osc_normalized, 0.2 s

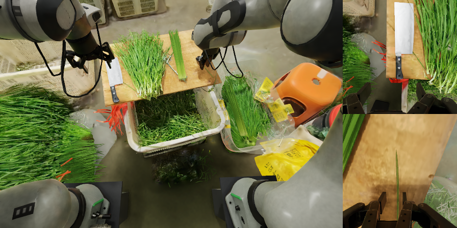R 632 -216 17, -1 1 -100, 52 -85 -1, 34. L 482 255 186, 0 0 -100, 26 -97 0, 84. Camera 59 0 699, 40 -4 -92, -4 -100 2

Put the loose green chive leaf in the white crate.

[0.002, 0.001, -0.027, 0.000, 0.000, 0.000, 0.23, 0.000, 0.000, 0.000, 0.000, 0.000, 0.000, -0.93]
